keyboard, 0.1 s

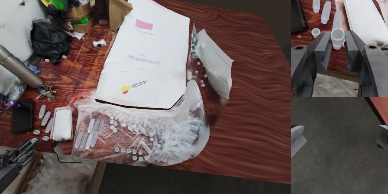R 365 503 -187, 1 96 29, 72 -21 66, 83. L -395 569 73, -2 68 74, 100 0 3, 17. Camera 651, 8 88 47, 100 -9 0

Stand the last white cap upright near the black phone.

L> a12 f11 w2 x6
